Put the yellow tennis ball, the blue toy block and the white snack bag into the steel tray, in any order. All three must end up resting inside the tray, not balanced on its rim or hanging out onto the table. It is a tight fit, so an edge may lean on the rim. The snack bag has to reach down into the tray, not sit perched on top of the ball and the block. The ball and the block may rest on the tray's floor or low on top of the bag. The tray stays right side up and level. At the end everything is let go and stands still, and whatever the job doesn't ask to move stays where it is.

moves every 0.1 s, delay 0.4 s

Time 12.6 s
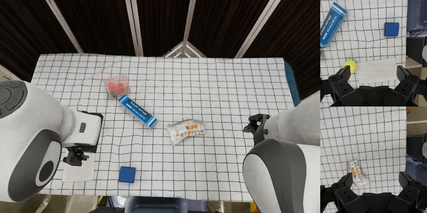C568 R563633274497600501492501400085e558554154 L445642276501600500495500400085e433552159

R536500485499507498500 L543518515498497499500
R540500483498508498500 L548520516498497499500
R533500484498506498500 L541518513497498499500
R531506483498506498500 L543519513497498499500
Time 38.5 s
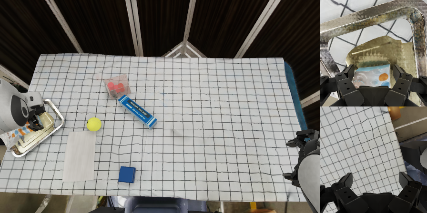C568 R592637266500600500469500405085e554554154 L353710310489599494548500412077e409569245

L502499497
L501500498
hold
hold
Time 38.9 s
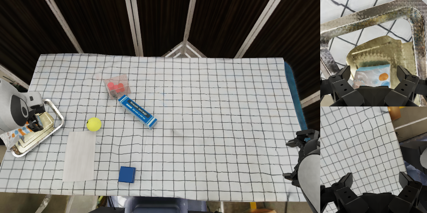C568 R592637266500600500469500405085e554554154 L353710310489599494548500412085e409569244

hold
hold
hold
hold
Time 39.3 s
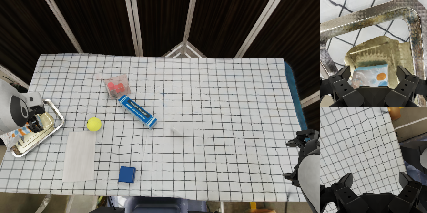C568 R592637266500600500469500405085e554554154 L353709309489599494548500412085e410568244

hold
L499477501
L499454501
L504434498500498501500
L508422494499497501500
L520436485498494503500
L530456476498491504500
L538477470497488505500
L530492474497490504500
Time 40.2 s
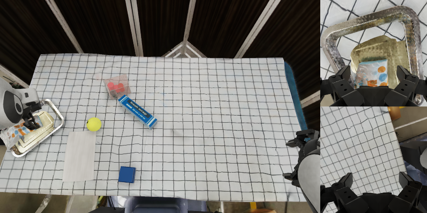C568 R592637266500600500469500405085e554554154 L354699311490599494548500412085e412564239

L530497474497490504500
L529497475497489505500
L532496473497488505500
L524495478498490505500
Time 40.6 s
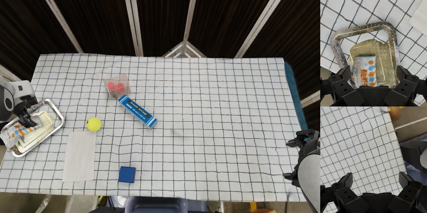C568 R592637266500600500469500405085e554554154 L363684307489599493554500416085e418555228

L527494478498490505500
L528494476498489505500
L533494474498488505500
L525495479498490505500
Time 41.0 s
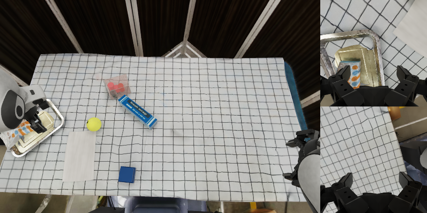C568 R592637266500600500469500405085e554554154 L373685301488599489561499421085e422552223

L527495479498490505500
L529495478498489505500
L534495477498488505500
L526495482499491505500
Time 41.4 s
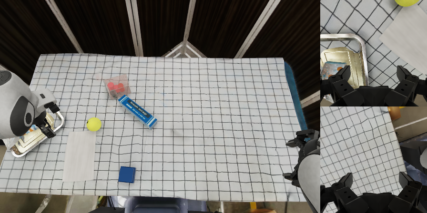C568 R592637266500600500469500405085e554554154 L383684295488598486568498427085e425550218

L528495481499491505500
L529495479498490506500
L533495476498488506500
L525495482499491506500
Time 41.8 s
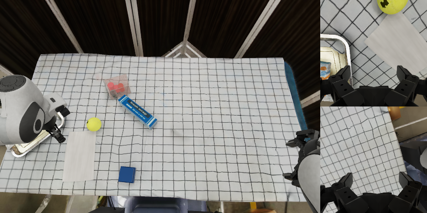C568 R592637266500600500469500405085e554554154 L394684290488598482575497433085e427548213

L527495482499491505500
L529495481499490505500
L534495478498488505500
L528495483499490504500
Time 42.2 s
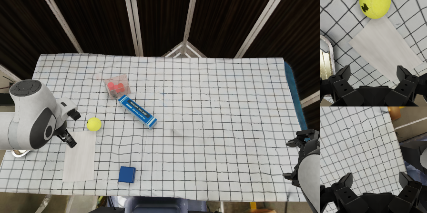C568 R592637266500600500469500405085e554554154 L404684284488597479580497440085e429547208

L531495483499489503500
L534495482499488503500
L539495479498486503500
L531496484499489503500
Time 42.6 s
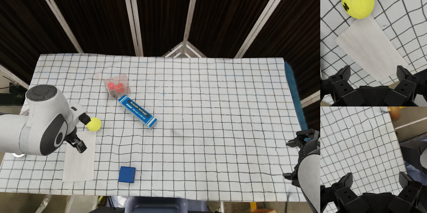C568 R592637266500600500469500405085e554554154 L413684279486596475584498446085e431546204

L533496483499489503500
L534496482499488502500
L539496479499486502500
L530495484499489503500
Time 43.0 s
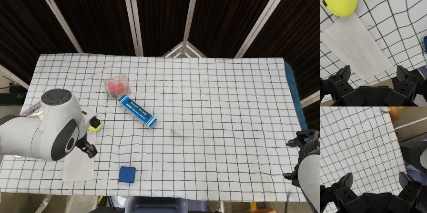C568 R592637266500600500469500405085e554554154 L424684273487595472589498454085e433546201

L532496483499489503500
L534496482499488503500
L540497480499487502500
L531497484499489503500
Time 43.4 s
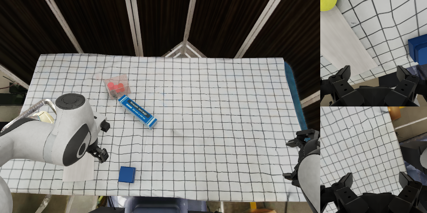C568 R592637266500600500469500405085e554554154 L434684268489594468592498462085e434545199

L532499484499489503500
L534501483499488503500
L537502482498487502500
L531502484499489502500
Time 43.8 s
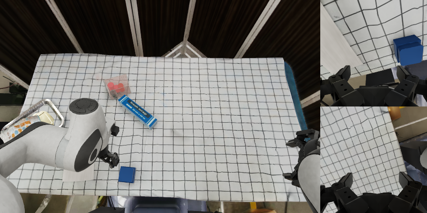C568 R592637266500600500469500405085e554554154 L444684262491593465596498470085e435545197

L526506488499491502500
L520510491499491502500
L517512494499491502500
L515514497499492502500
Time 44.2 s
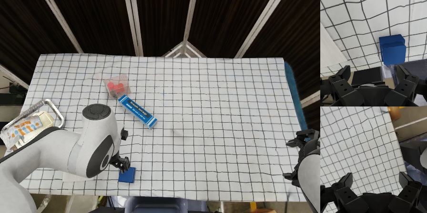C568 R592637266500600500469500405085e554554154 L454685257493592463598499479085e437545196

L514515499500493502500
L514515501500494502500
L514515501500494502500
L513515502499494502500
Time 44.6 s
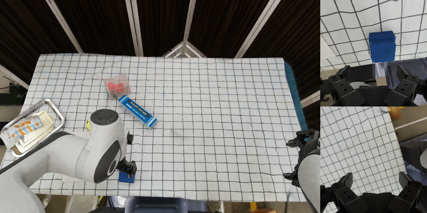C568 R592637266500600500469500405085e554554154 L460686253495592461599499485085e437545196

L513515502499494501500
L512514502499494501500
L511512504500495501500
L509510504500496502500
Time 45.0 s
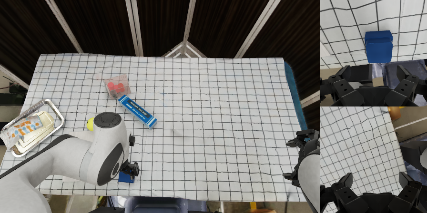C568 R592637266500600500469500405085e554554154 L462688252496592460599499488085e438545197

L508509505500496502500
L507508505500496502500
L507507506500497501500
L507507506501497501500
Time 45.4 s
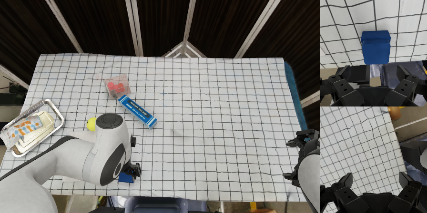C568 R592637266500600500469500405085e554554154 L463690251497591459600499490085e439546199

L507506505
L506505505
L504502504
L503500504
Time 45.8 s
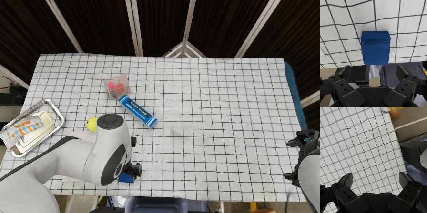C568 R592637266500600500469500405085e554554154 L464691251497591459600499491085e439546200

L501498504
L500498502
L499498500
L498498499
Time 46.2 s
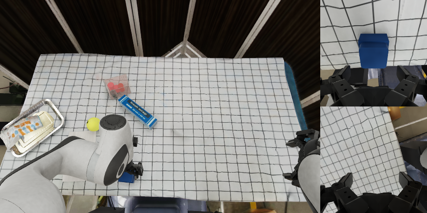C568 R592637266500600500469500405085e554554154 L465693251497591459600500493085e440546202

L498499498
L498499498
L498499498
L498499498
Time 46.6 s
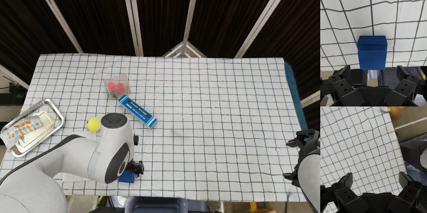C568 R592637266500600500468500405085e554554154 L466693252497591460600500493085e440546203

L498499498
L498499498
L498499498
L498508499
L497515499
L497521500
L497521501
L498522501
L498521502
L498519503
L498518503
L499517503
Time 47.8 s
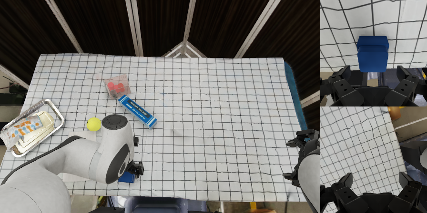C568 R592637266500600500468500405085e554554154 L465696252497591459600500494085e441547206

L499516503
L499516504
L499513504
L499511504
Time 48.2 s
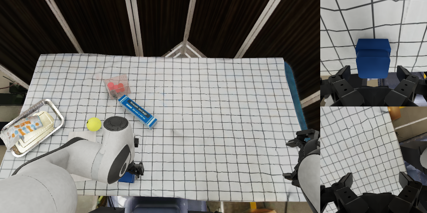C568 R592637266500600500468500405085e554554154 L465699251497591459600501494085e442548210

L499508504
L499507505
L499506505
L499506505
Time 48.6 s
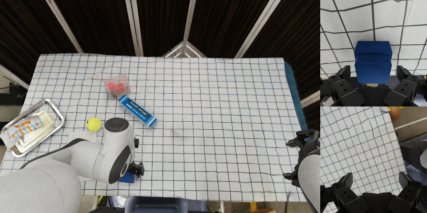C568 R592637266500600500469500405085e554554154 L465702251497591458600501494085e442548213

L499505504
L499504502
L499502502
L499501501
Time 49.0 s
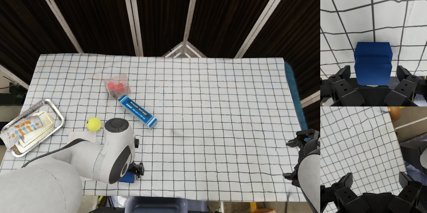C568 R592637266500600500469500405085e554554154 L465703251497591459600500494085e442548214

hold
L499499502
L500499502
L500499502
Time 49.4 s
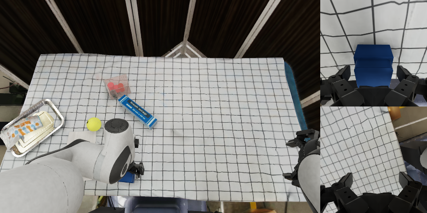C568 R592637266500600500469500405085e554554154 L465704252497591459600500494085e443549215

hold
hold
hold
L499499500499500501460
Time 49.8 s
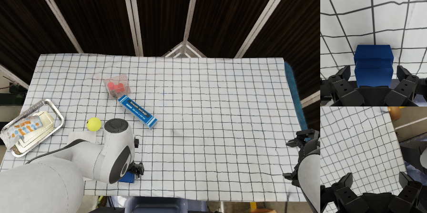C568 R592637266500600500469500405085e554554154 L465704252498591459600500494085e443549215

L499499499499499501460
L499499499499499501460
L499500499499499501460
L499500498499499501460
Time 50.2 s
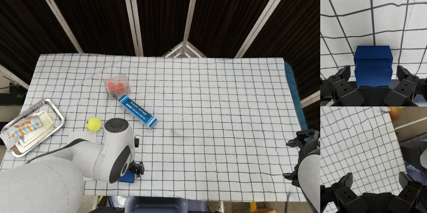C568 R592637266500600500469500405085e554554154 L465704252497591460600500493084e443549215

L499500498499499501460
L500500498499499501460
hold
hold
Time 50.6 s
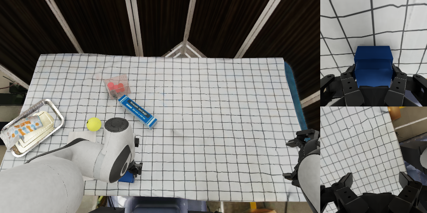C568 R592637266500600500469500405085e554554154 L465704253497592460600500493058e443549215

hold
hold
hold
hold
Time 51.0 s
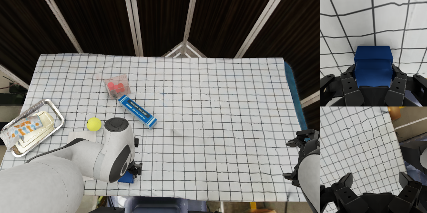C568 R592637266500600500469500405085e554554154 L465704252497591459600500493058e443549216

hold
hold
L500476500
L500453500
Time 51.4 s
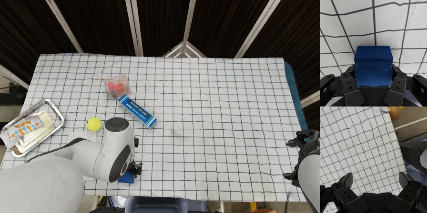C568 R592637266500600500469500405085e554554154 L465704252497591459600501494058e442549215

L484441511501505499490
L467436523504509499490
L455448528505510498490
L451464527504510497490
L453478523502511496490
L467487515501509497490
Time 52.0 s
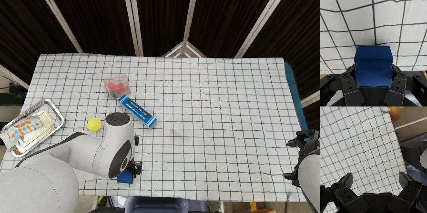C568 R592637266500600500469500405085e554554154 L464696253495589456600502492058e441548211

L470491515500509497490
L470493518500510497490
L466494522500511497490
L472496518499509497490
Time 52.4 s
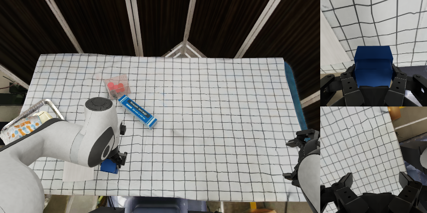C568 R592637266500600500469500405085e554554154 L449686262491591459599503484058e437546203

L470497520499509497490
L468499521499510497490
L464499524499511497490
L472499520499509497490
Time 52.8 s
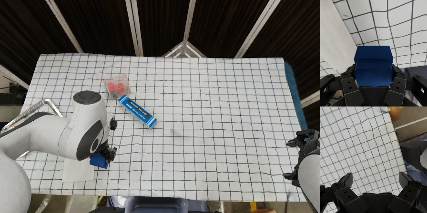C568 R592637266500600500469500405085e554554154 L439685267488591461597503477058e436546204

L471499521499509497490
L470499523499510497490
L465499525499511497490
L472499521499509497490
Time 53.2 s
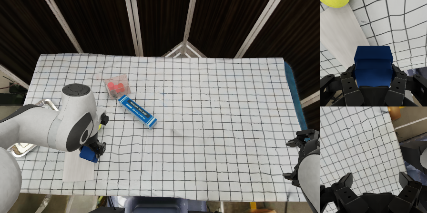C568 R592637266500600500469500405085e554554154 L428684273485591462595503470058e434547208

L470499522500509497490
L469499523500510497490
L465498527500511497490
L473498523500509496490
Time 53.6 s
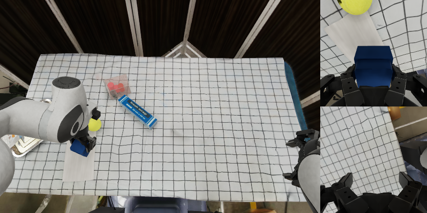C568 R592637266500600500469500405085e554554154 L418684279482591462593503463058e433548212

L471499524500510496490
L469500525500510497490
L465499528501511497490
L473499524501510497490
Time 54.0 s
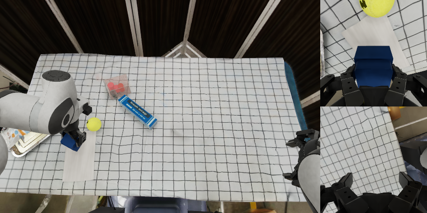C568 R592637266500600500469500405085e554554154 L408684284480590462590503457058e431549217

L471500526501510497490
L469500527501511497490
L465500530502512497490
L472500526502510497490
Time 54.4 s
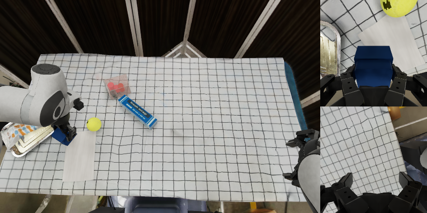C568 R592637266500600500469500405085e554554154 L397684290477590463587502451058e429551222

L470501527502510497490
L469501528501510497490
L467501530501511497490
L471501527502510497490
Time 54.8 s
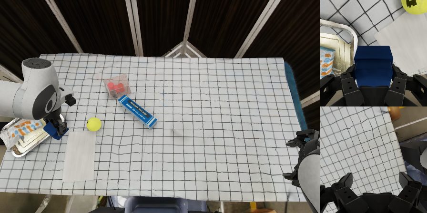C568 R592637266500600500469500405085e554554154 L387685296475590464583501444058e427553227

L475504524502509498490
L480506521502509498490
L485507519502508498490
L488506517502508497490
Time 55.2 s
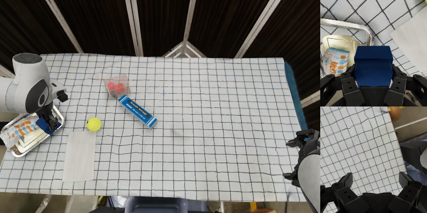C568 R592637266500600500469500405085e554554154 L377685301473590466579500439058e424556232

L489504516502507497490
L491501514502506497490
L492499513502506498490
L493499513502506498490
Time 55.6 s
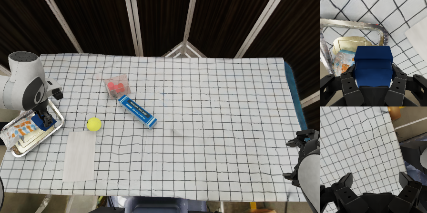C568 R592637266500600500469500405085e554554154 L371688305471590467576500435058e422559237

L493499513502506498490
L493499512502506498490
L495498511503505498490
L497497509503504497490
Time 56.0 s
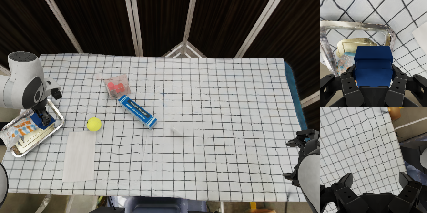C568 R592637266500600500469500405085e554554154 L367690307471590467574500433058e421561239

L499495508503504497490
L501494507502504497490
L502494508502504497490
L502494508502504497490
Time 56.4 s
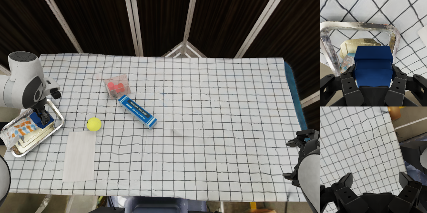C568 R592637266500600500469500405085e554554154 L365692309470590468573500432058e420562241

L502495506502503498490
L503496503502501498490
L503497500
L504497499
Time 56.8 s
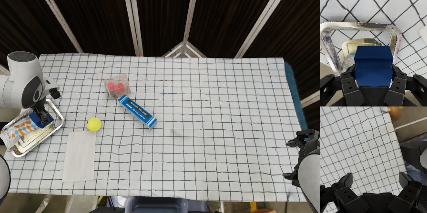C568 R592637266500600500469500405085e554554154 L365692309470590469572500430058e420563241

L504497498
L503497498
L503497498
L502498497
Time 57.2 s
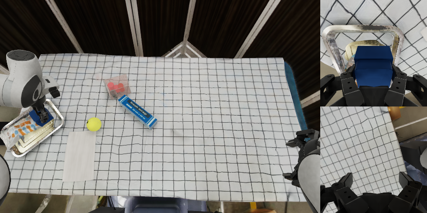C568 R592637266500600500469500405085e554554154 L365691311470591470570500429058e420563241

L502499497
L502500496
L502501496
L502501496
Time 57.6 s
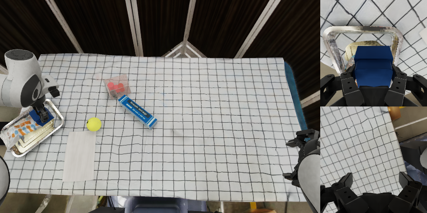C568 R592637266500600500469500405085e554554154 L365691311471591471571500429058e420562241

L501500497
L501500498
hold
hold
hold
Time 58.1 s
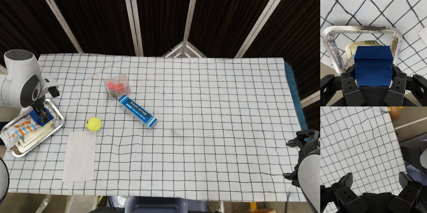C568 R592637266500600500469500405085e554554154 L365691311471591471571500429058e420562240

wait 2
L500510501
L500517501
L500522501
L499525502
L498526504
L496525505
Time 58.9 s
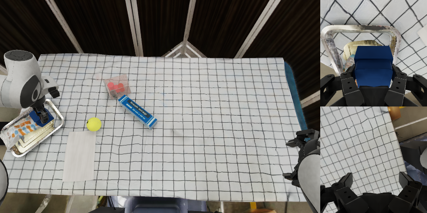C568 R592637266500600500469500405085e554554154 L366691310471591471571500429058e420562240

L496523506
L495520506
L495519506
L495518507
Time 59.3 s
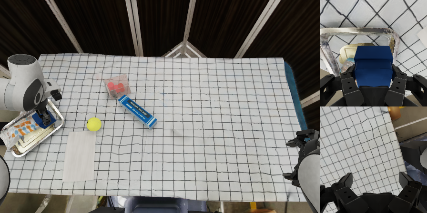C568 R592637266500600500469500405085e554554154 L366695309472591471570499429058e420563241

L495519507
L496517507
L496514507
L495512507501498502490
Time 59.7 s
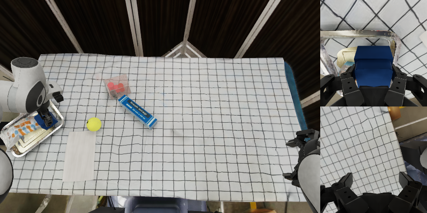C568 R592637266500600500469500405085e554554154 L367698309472591471570498428058e419564243

L495510507501498502490
L495510507501498502490
L495510507501498502490
L495509507
